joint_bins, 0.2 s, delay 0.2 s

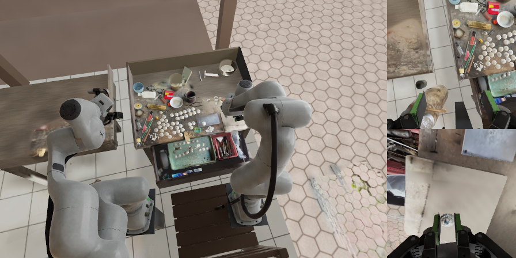R joints -5 15 3 -138 -4 153 -107, 492 -326 47, -1 -1 -100, 95 32 -2, 25. L joints 5 -63 7 -161 2 125 9, 344 360 384, 46 0 -89, 0 -100 0, 88. Camera -196 -5 1238, 47 -3 -88, -7 -100 0

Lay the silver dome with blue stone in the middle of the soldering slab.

128 131 128 129 128 130 129 2 128 128 128 128 128 128 128 255
